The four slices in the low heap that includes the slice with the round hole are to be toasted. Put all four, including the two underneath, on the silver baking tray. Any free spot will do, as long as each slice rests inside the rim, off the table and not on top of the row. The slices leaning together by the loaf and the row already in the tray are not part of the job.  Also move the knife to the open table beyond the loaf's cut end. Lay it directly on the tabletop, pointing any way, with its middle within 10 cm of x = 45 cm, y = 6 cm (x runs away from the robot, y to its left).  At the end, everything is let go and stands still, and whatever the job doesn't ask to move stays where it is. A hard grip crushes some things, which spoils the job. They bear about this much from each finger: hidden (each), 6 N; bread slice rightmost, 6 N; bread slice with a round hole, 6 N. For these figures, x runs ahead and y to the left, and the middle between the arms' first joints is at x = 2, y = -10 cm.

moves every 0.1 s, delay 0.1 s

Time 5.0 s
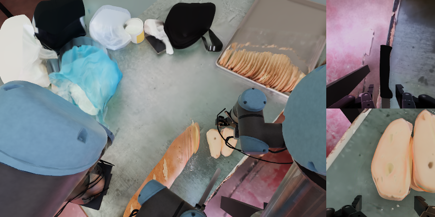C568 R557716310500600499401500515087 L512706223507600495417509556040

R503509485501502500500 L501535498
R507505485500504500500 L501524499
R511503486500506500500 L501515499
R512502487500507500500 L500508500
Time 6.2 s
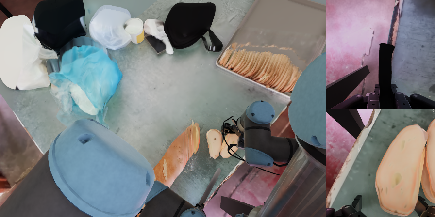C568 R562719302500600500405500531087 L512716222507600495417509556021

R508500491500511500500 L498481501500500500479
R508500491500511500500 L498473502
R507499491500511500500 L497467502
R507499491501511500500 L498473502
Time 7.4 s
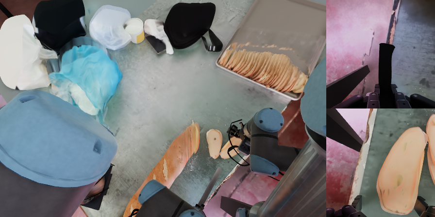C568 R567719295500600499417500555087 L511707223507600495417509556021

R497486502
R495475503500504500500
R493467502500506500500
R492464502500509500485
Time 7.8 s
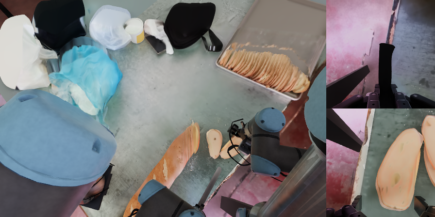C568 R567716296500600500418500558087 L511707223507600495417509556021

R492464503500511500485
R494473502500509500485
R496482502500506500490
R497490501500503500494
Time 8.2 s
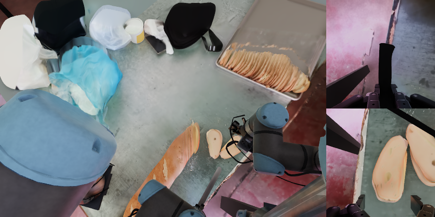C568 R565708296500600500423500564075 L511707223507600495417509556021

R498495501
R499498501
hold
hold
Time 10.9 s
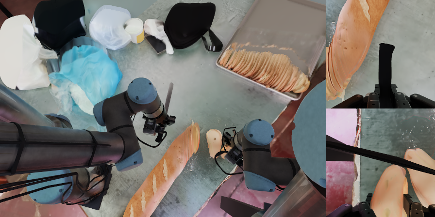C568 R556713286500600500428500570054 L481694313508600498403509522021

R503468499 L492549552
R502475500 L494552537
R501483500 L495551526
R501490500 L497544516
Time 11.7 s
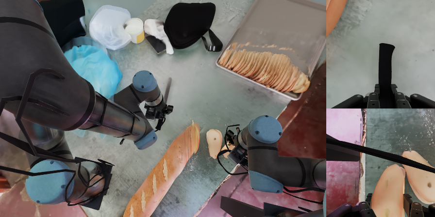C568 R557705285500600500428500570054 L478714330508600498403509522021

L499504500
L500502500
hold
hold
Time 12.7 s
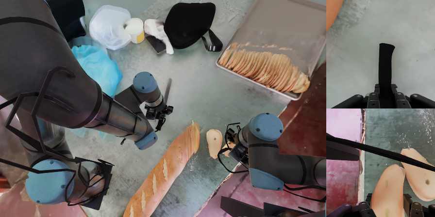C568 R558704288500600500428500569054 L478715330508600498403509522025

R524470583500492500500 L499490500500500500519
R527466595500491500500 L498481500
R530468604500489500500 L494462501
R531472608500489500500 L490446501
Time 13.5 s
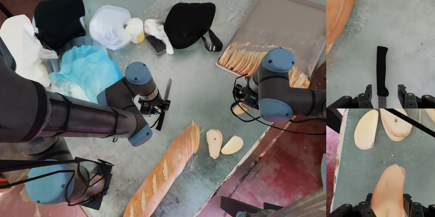C568 R570692333500600500418500557054 L474699331508600498403508522047

R533499614500487500500 L441434502501500505539
R533500614500487500500 L436436502501500505539
R533501614500487500500 L435440501501500505525
R533501614500487500500 L435442501501500505510
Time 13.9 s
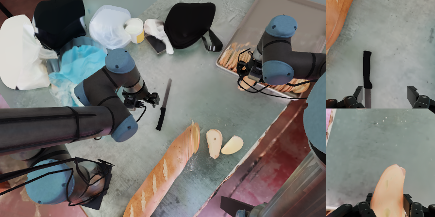C568 R577691361500600500412500548054 L462683331505600499403505522082

R533502614499487500500 L443451500501500504500
R533502614499487500500 L452458500501500504500
R533502613499487500500 L467471500
R532502613500487500500 L479482500
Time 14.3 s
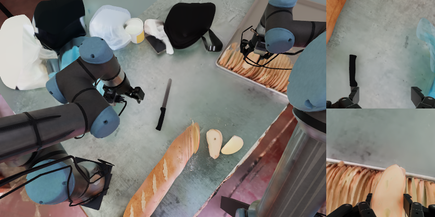C568 R585691389500600500407500538054 L448670331501600499402501522087

R531502606500489500500 L488490500
R529502600500492500500 L494495501
R526510589500495500500 L497497501
R523519581 L499499501
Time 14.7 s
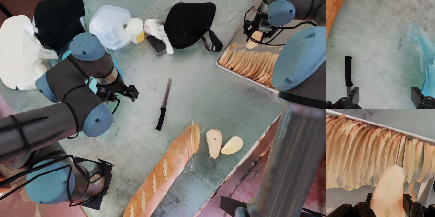C568 R592691415500600500404500529054 L444667331500600500402500522087

R516538557
R511555537
R506561518
R503562507
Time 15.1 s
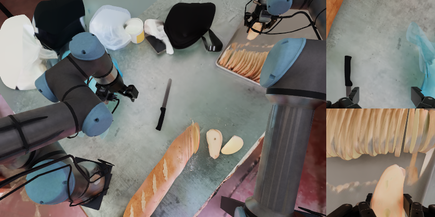C568 R597698431500600500404500528054 L444667331500600500402500522087

R501554503
R500546501
R500533501
R500522501
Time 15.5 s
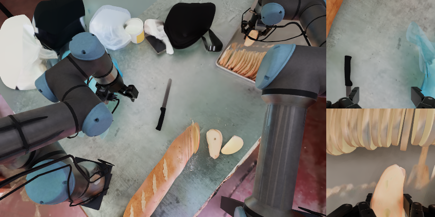C568 R597711432500600500404500528054 L444667331500600500402500522087

R500513501
R500507500
R500504500
R500503500
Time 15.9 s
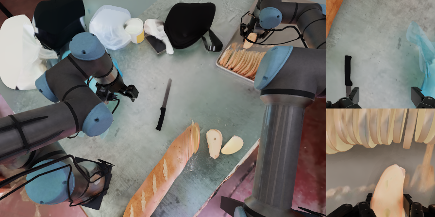C568 R597715432500600500404500528054 L444667331500600500402500522087

R500502500
hold
hold
hold
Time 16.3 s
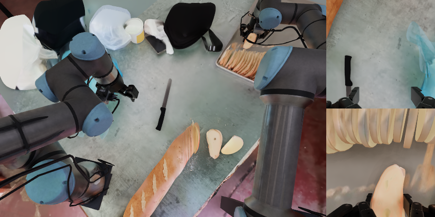C568 R597716432500600500404500528054 L444667331500600500402500522087

hold
hold
R500499500500500500514
R500499500500500500514
R500499500500500500514
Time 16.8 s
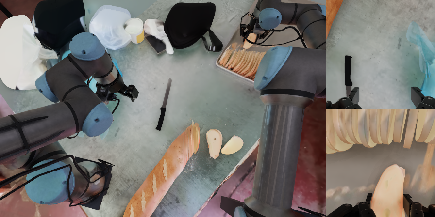C568 R597716432500600500404500528054 L444667331500600500402500522087

R500499500500500500514
R500488499500500500505
R499477498
R498453493
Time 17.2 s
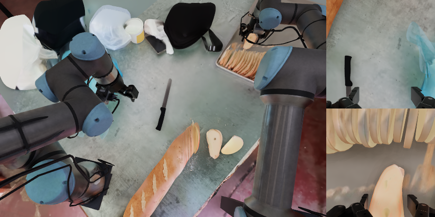C568 R597715432500600500404500528069 L444667331500600500402500522087

R497432489
R492429467500503500500
R487433447500506500500
R481451424500509500500
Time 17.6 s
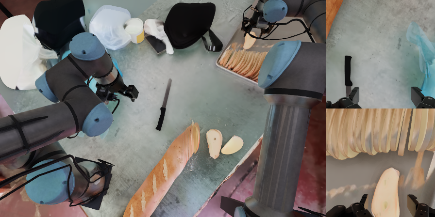C568 R596703429500600500404500528069 L444667331500600500402500522087

R477467410500511500500
R474481399500512500500
R473490394500513500500
R472494391500513500500
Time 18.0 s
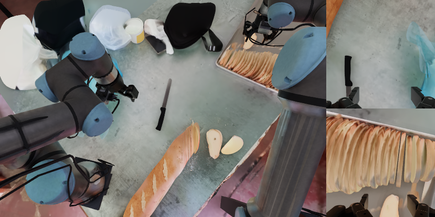C568 R592694409500600499407500536069 L444667331500600500402500522087

R471496390501513500500
R471497390501513500500
R471498390501513500500
R471498390501513500500
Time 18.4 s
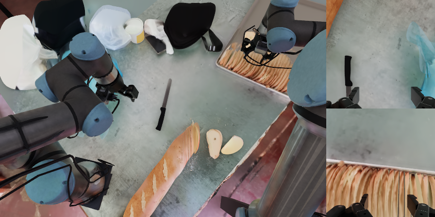C568 R586693383500600499411500546068 L444667331500600500402500522087

R471498390500513500500
R471500390500513500500
R472502390500513500500
R472507391500512500500
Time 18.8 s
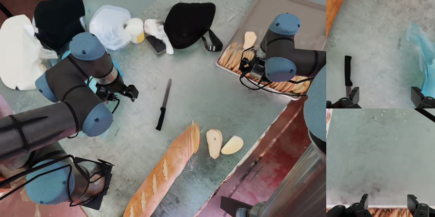C568 R579693357500600499417500555068 L444667331500600500402500522087

R472512391501511500500
R472519393501510500500
R473525394501509500500
R474529398501509500500
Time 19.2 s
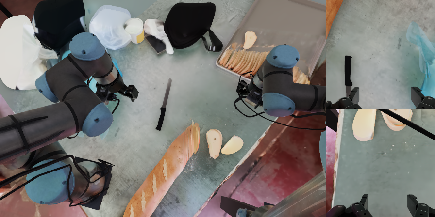C568 R573696330500600499422500563068 L444667331500600500402500522087

R475531402500508500500
R478528417500507500500
R482523431500505500500
R487515453500504500500
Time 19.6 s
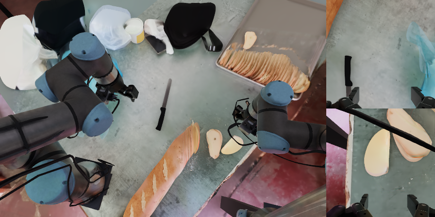C568 R567703307500600499427500568068 L444667331500600500402500522087

R492509470
R495505484
R497503492
R498502496
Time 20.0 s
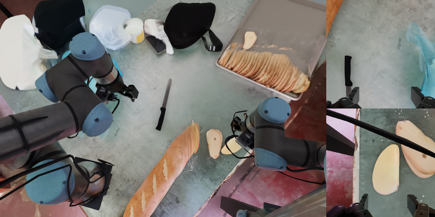C568 R565706298500600499429500570068 L444667331500600500402500522087

R499501498
hold
hold
hold
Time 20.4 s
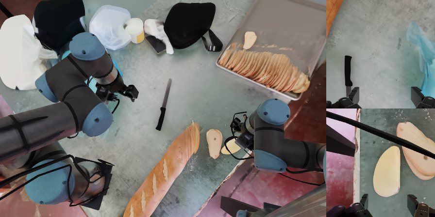C568 R565706297500600499429500570068 L444667331500600500402500522087

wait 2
R494503495
R488507489
R481512482
R476517477
R479522479
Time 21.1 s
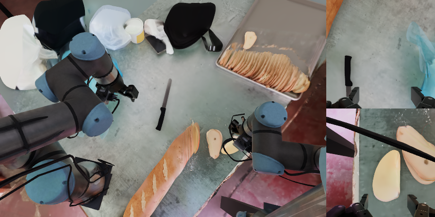C568 R562708295500600499429500570068 L444667331500600500402500522087

R483525483
R487524487
R489523489
R493516492
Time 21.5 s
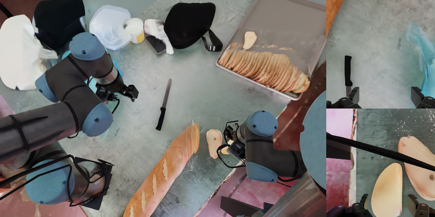C568 R558713291500600499429500570068 L444667331500600500402500522087

R495511495
R497506497
R499503498
R499501499500500500486
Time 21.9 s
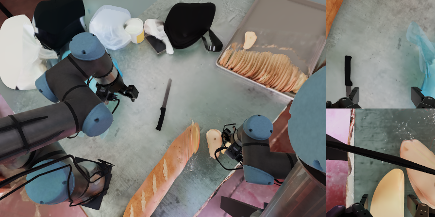C568 R557716289500600499429500570068 L444667331500600500402500522087

R500501499500500500486
R500500500500500500486
hold
R500500500500500500495
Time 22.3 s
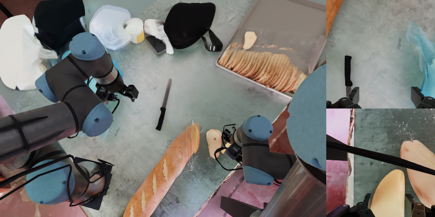C568 R556717289500600499429500570057 L444667331500600500402500522087

hold
R502496499
R504492499
R504482498
R505473498
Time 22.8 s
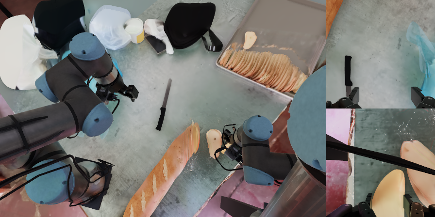C568 R557716289500600500429500570055 L444667331500600500402500522087

R504469499
R503468499
R502476499
R501483499
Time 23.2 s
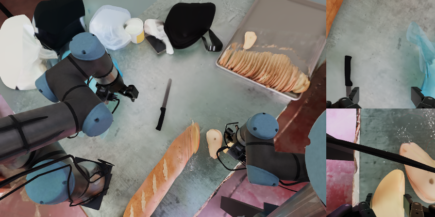C568 R557710289500600500429500570055 L444667331500600500402500522087

R501490499
R501495500
R501498500
hold
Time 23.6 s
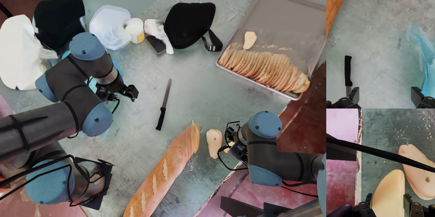C568 R558706289500600500429500570055 L444667331500600500402500522087

hold
hold
R505495511500499500500
R509491521501498500500
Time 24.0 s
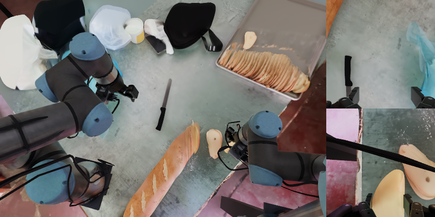C568 R558706289500600499429500570055 L444667331500600500402500522087

R519481543501496500500
R527473561501494500500
R535467578500492500500
R540462590500491500500
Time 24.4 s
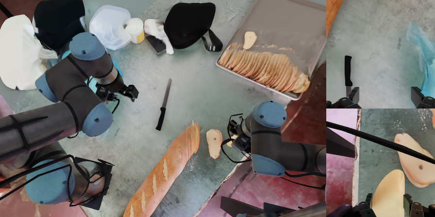C568 R562703297500600500427500568055 L444667331500600500402500522087

R544465598500489500500
R546468602500489500500
R548477605500488500500
R549485607500487500500
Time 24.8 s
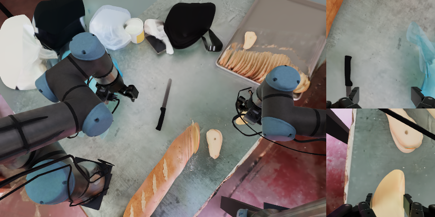C568 R571694320500600500421500562055 L444667331500600500402500522087

R549492608500487500500
R549497609500487500500
R549500609500487500500
R549501609500487500500
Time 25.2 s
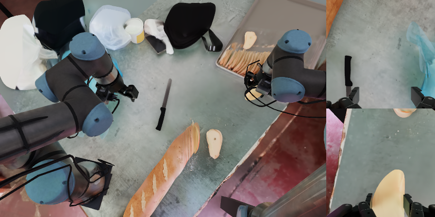C568 R583691346500600500415500553055 L444667331500600500402500522087

R549502609500486500500
R549502609500486500500
R549503609500486500500
R549503609500487500500
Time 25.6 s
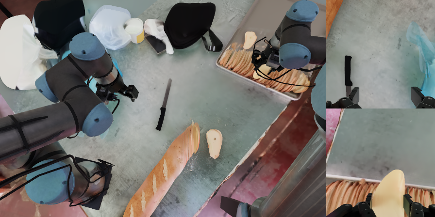C568 R594690373500600500410500543055 L444667331500600500402500522087

R549503608499487500500
R548504608499487500500
R545504602499489500500
R543504596500492500500
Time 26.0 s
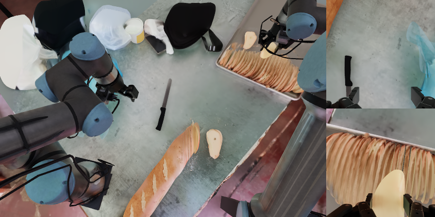C568 R606690399500600500406500533055 L444667331500600500402500522087

R538512585500495499500
R535520577
R525540555
R516557536
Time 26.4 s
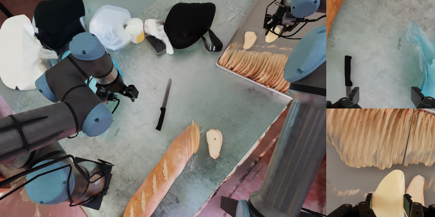C568 R616692421500600500404500528055 L444667331500600500402500522087

R509563519
R504564508
R502556504
R501549502
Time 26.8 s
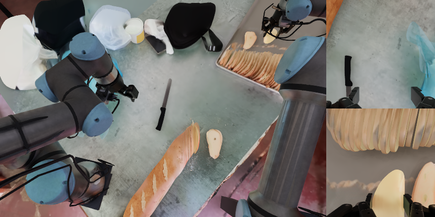C568 R618705428500600500404500527055 L444667331500600500402500522087

R500535501
R500524500
R500515500
R500509500
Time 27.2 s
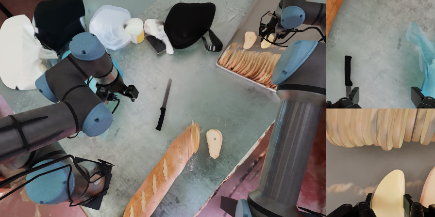C568 R619713428500600500404500527055 L444667331500600500402500522087

R500507500
R499506500
R499505500
R499504500
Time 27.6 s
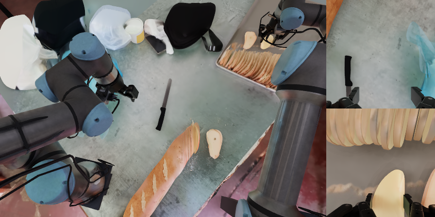C568 R619715428500600500404500527055 L444667331500600500402500522087

R499502500
hold
hold
hold
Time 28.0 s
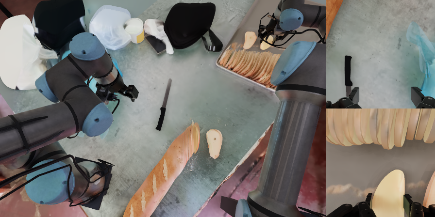C568 R619716428500600500404500527055 L444667331500600500402500522087

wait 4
R501499500500500500514
R501499500500500500514
R501499500500500500514
R501499500500500500514
